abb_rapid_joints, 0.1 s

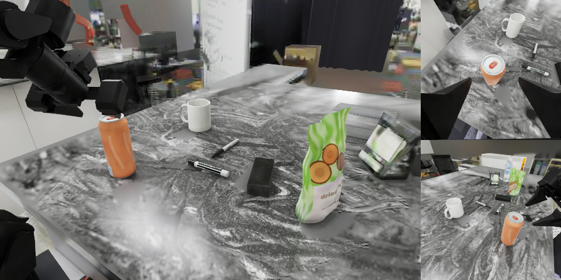R joints 30 58 53 -43 0 0, 250 148 184, 57 34 -75, 51 -86 0, 86. Camera 27 -372 373, 66 60 -45, 66 -75 -3
MoveAbsJ [30.4,58.4,52.8,-42.8,-0.3,-0.4], vmax, fine, tool0;
g_MoveTo 86.0;

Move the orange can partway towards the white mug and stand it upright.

MoveAbsJ [30.7,61.6,50.4,-37.3,-0.2,-0.4], vmax, fine, tool0;
